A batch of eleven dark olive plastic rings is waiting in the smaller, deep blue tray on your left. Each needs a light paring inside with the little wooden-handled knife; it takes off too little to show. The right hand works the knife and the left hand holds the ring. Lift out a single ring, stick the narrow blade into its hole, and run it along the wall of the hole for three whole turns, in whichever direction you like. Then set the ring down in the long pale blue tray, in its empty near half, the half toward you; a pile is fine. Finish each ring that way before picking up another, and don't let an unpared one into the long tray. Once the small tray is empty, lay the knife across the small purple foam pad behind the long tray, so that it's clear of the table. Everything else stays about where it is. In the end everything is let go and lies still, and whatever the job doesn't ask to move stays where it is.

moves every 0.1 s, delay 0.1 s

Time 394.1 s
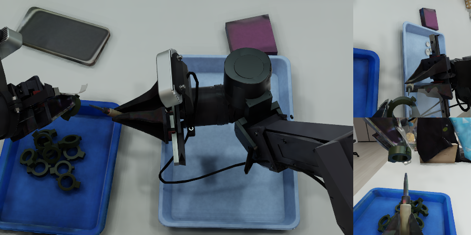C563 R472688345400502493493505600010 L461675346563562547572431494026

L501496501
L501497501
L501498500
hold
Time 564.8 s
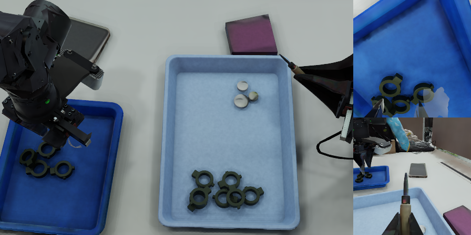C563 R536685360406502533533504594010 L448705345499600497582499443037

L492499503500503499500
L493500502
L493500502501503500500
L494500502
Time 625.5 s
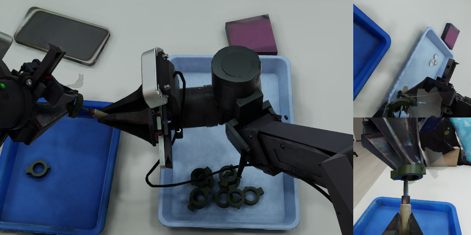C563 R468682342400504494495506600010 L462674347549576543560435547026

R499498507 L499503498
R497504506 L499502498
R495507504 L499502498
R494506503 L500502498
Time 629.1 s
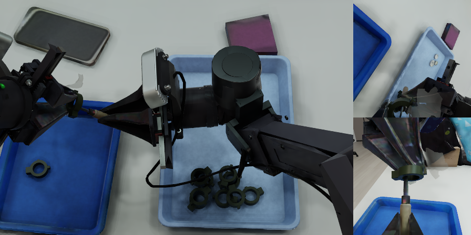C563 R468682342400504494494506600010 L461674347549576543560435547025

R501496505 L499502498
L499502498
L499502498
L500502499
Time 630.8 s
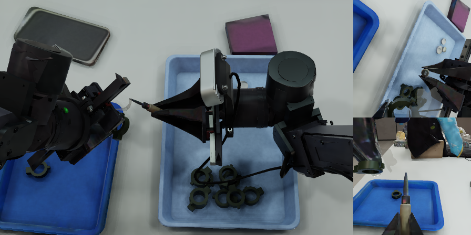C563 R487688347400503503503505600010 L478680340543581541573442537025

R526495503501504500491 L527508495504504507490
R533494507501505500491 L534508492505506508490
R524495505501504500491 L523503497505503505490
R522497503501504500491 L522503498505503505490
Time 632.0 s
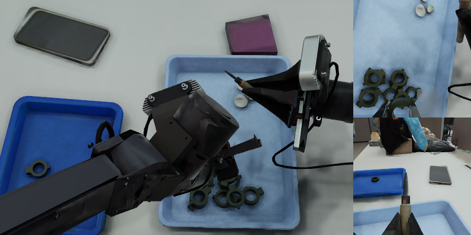C563 R519687356403503523523505597010 L510691331529586543591461514025

R526496503501504500491 L526508495505505507490
R534496506501506500491 L532511492505506509490
R523496504501504500491 L522508492503505507490
R516497502500503500491 L514514497504504507490
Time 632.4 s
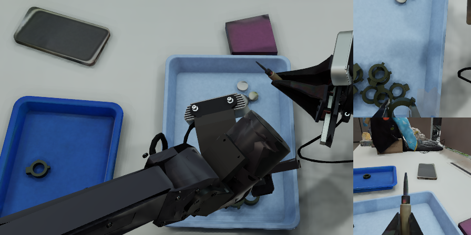C563 R529686358404503529529504596010 L520695328525586544595469507025

R513497501 L512520499505504507490
R515497501500502501491 L511523500505504507490
R513497502500503501491 L513517498504504506490
R508498500 L510508501504502503490
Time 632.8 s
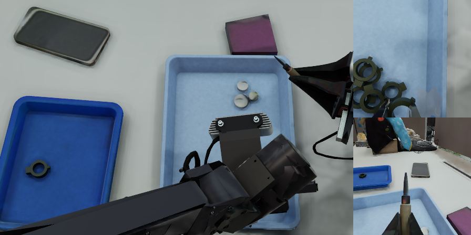C563 R535685360405502532532504595010 L524703327520587545598478501025

R502501499 L504507502503501501490
L501508503
L501510503
L500509503502500501490
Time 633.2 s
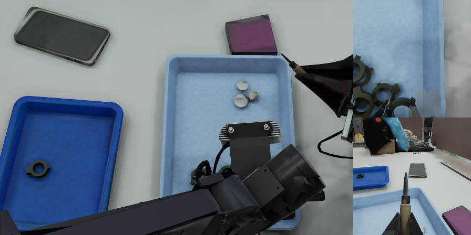C563 R536685360406502533533503594010 L526707326519586546598479498026

L500507503
L500507503
L500507503501500501490
L500507503
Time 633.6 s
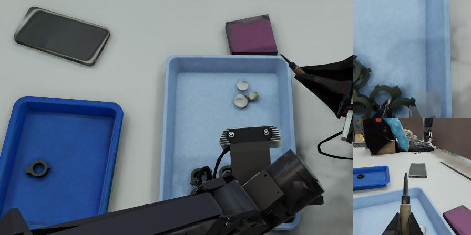C563 R536685360406502533533504594010 L526710326519586547598480498026

L500503503
L501500502
L500499502
L500499502
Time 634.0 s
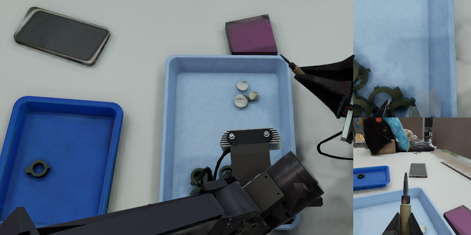C563 R536685360406502533533504594010 L526711326518587546598480498026

L500499502
L500499502
hold
hold
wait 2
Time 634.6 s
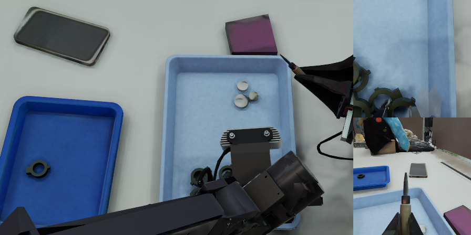C563 R536685360406502533533504594010 L526711327518586547598480498026

hold
L500500500501500500514
L500500500501501500512
L500500500500501500509
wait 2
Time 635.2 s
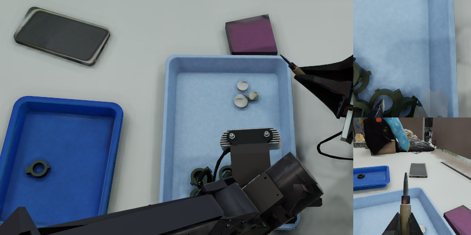C563 R536685360406502533533504594010 L526712327518586548598481497036

hold
L499486500
L498472500
L484471503498504502500
L471479505496508504500
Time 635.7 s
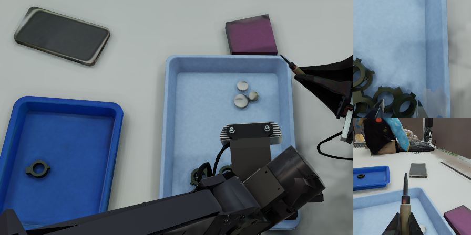C563 R536685360406502533533504594010 L525706327519586547598481496036

L465488504494511507500
L462496504494511507500
L462500504494511506500
L463503502494512506500
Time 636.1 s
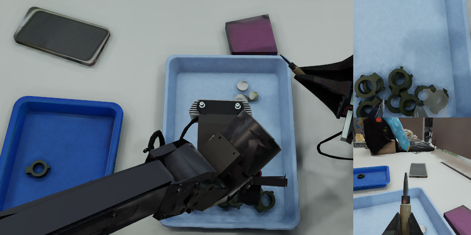C563 R536685360406502533533504594010 L512701330518590540598487487036

L477502501496508504500
L477502501496508504500
L471502501494510504500
L462502503494511505500
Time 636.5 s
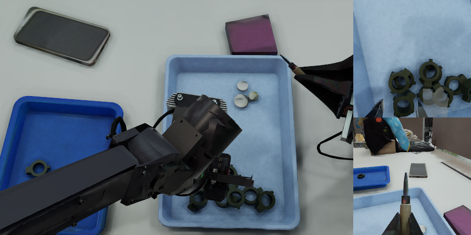C563 R536685360406502533533504594010 L502701330517593533597491476036

L474502503496508504500
L476502501496508504500
L472502500494510504500
L463502503494511505500
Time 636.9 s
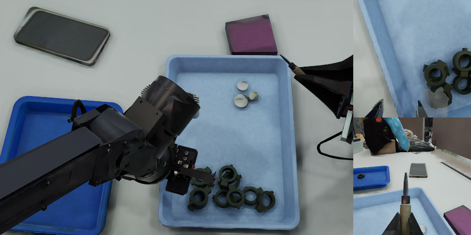C563 R536685360406502533533504594010 L490702332515595526594495467036

L474502502496508503500
L476503500495508503500
L472502500494510504500
L463502502494511505500
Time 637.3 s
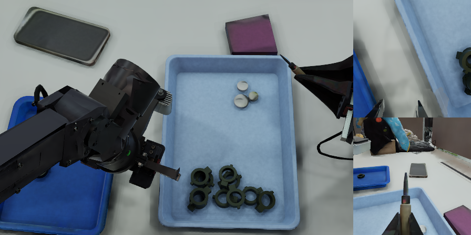C563 R536685360406502533533504594010 L478703334512597520591497458036

L475501502496508503500
L478500501496508503500
L473500502495510503500
L464502503493511504500
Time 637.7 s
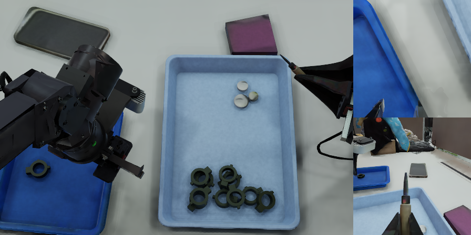C563 R536685360406502533533504594010 L467703336509599514586500449036

L474503501495508503500
L477504499494508503500
L476503500494509503500
L473503501494508504500
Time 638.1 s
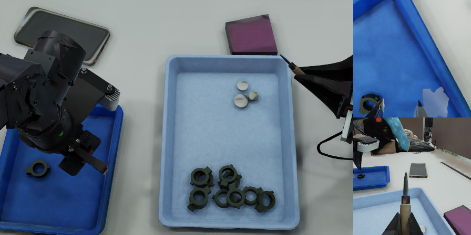C563 R536685360406502533533504594010 L456703337505599509580501441036

L476503500495507503500
L485503499496506502500
L489503498496505502500
L489503499496504502500
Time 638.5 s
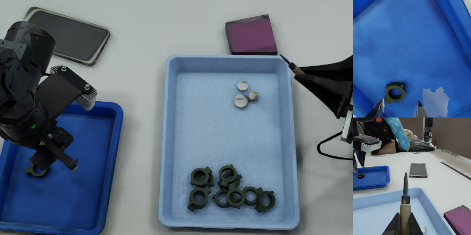C563 R536685360406502533533504594010 L447704339502600504576501435036

L489502499497503501500
L490502498497502501500
L492502498497503501500
L493502498497503501500
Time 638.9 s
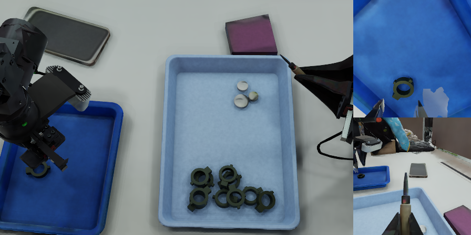C563 R536685360406502533533504594010 L443704339500600503573501432036

L492502498497502501500
L493502498497502501500
L496502498
L499502497
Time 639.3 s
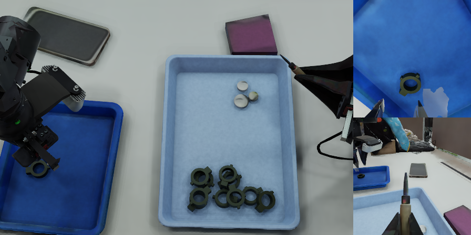C563 R536685360406502533533504594010 L441704339499600501571502430036

L500502497
L500502497
L500502497
L500502497
L500501497
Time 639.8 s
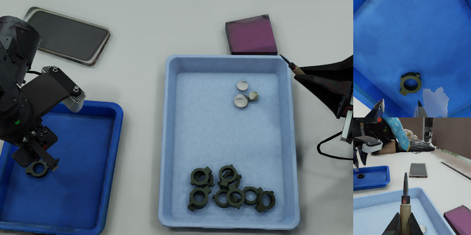C563 R536685360406502533533504594010 L441704339499600500571501430036

hold
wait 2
L501503499
L501506499
L501507499
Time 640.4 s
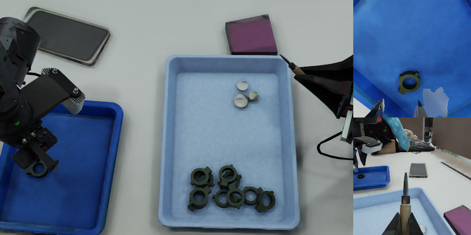C563 R536685360406502533533504594010 L441705338499600499571501430036

L502507499
L503508499500500499500
L502507500
L502507500
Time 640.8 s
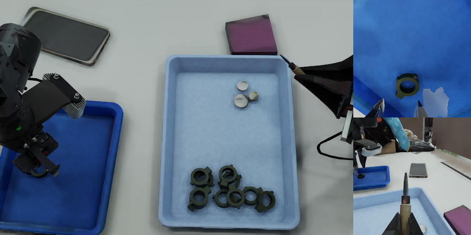C563 R536685360406502533533504594010 L441707338499600499571500430036

L503508500499501499500
L503507500
L502507500
L502507500
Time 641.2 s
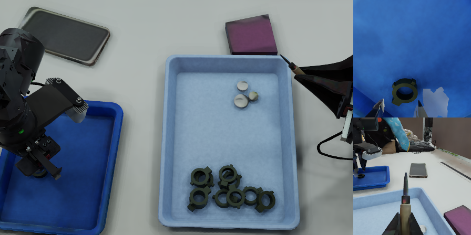C563 R536685360406502533533504594010 L441710338499600498571499429036

L502507499
L502507500
L502508501
L502508500
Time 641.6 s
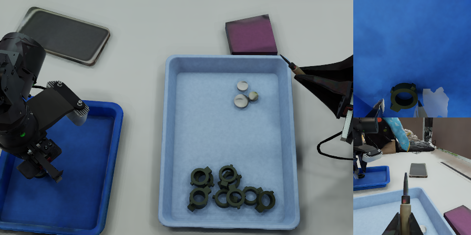C563 R536685360406502533533504594010 L441712337499600498571499429036

L502508500
L502508501
L502507501
L501504500
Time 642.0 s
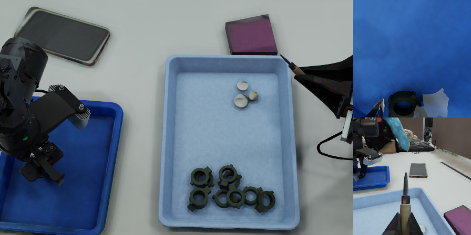C563 R536685360406502533533504594010 L441715337499600498571499429036

L501502500
L502501500
L502501500
hold
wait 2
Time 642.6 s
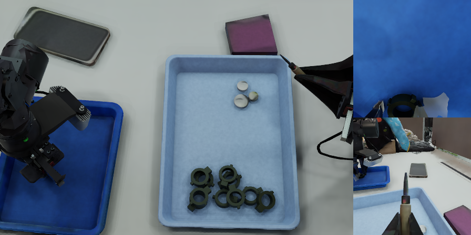C563 R536685360406502533533504594010 L441716337499600498571499429036

hold
L500500500500500500464
L500500500500500500464
L500500500500500500476
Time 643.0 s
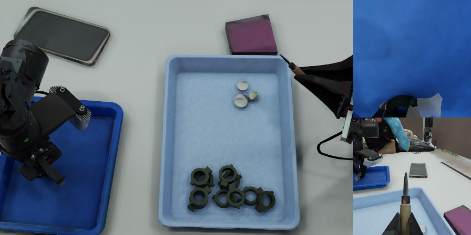C563 R536685360406502533533504594010 L441716337500600498571499429026

L500500500500500500476
L500500500500500500476
R487501497500497500491 L501487500500500499490
R474502494500495500491 L501475500
R465503492500493500491 L504469501501500493490
R464504493500494500491 L506471502502500488490
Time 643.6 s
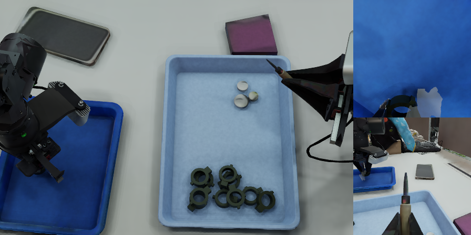C563 R530685357404502528528504596010 L442711338502600498571498429026

R465504495500495500491 L507474501501500486490
R465503495500495500491 L508475502501500486490
R465503495500495500491 L511475503502501486490
R465503495500495500491 L512475503502501486490
